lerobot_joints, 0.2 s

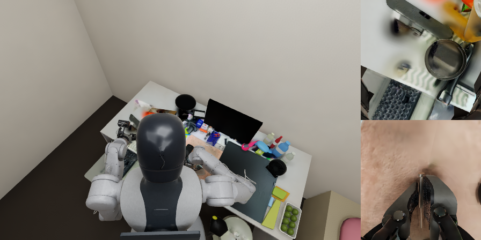R joints -71 -47 46 -111 -55 -34 67, 286 -121 19, 5 35 -94, 99 -15 0, 5. L joints 89 -84 -92 -126 79 -7 -64, 458 241 216, 80 -12 -58, -16 -99 -2, 121. Camera -194 -49 1342, 55 -4 -83, -3 -100 2
{"right_j1.pos": -70.7, "right_j2.pos": -46.9, "right_j3.pos": 46.0, "right_j4.pos": -110.9, "right_j5.pos": -55.2, "right_j6.pos": -34.5, "right_j7.pos": 67.3, "right_grip.pos": 4, "left_j1.pos": 88.7, "left_j2.pos": -83.6, "left_j3.pos": -92.3, "left_j4.pos": -126.1, "left_j5.pos": 78.6, "left_j6.pos": -6.7, "left_j7.pos": -63.5, "left_grip.pos": 100}

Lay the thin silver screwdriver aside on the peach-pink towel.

{"right_j1.pos": -69.8, "right_j2.pos": -46.5, "right_j3.pos": 44.6, "right_j4.pos": -110.0, "right_j5.pos": -55.6, "right_j6.pos": -34.1, "right_j7.pos": 66.3, "right_grip.pos": 0, "left_j1.pos": 88.7, "left_j2.pos": -83.6, "left_j3.pos": -92.3, "left_j4.pos": -126.1, "left_j5.pos": 78.6, "left_j6.pos": -6.7, "left_j7.pos": -63.5, "left_grip.pos": 100}
